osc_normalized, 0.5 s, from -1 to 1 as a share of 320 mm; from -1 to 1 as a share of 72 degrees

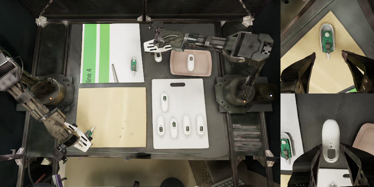R 206 -74 69, 15 2 -99, 13 -99 0, 36. L -213 282 67, 0 0 -100, 60 80 0, 56. Camera -218 16 986, 22 0 -98, 0 -100 0

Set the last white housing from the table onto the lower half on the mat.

[-0.124, 0.179, 0.003, 0.001, -0.002, -0.093, 0.04, 0.000, 0.000, 0.000, 0.000, 0.000, 0.000, -0.71]
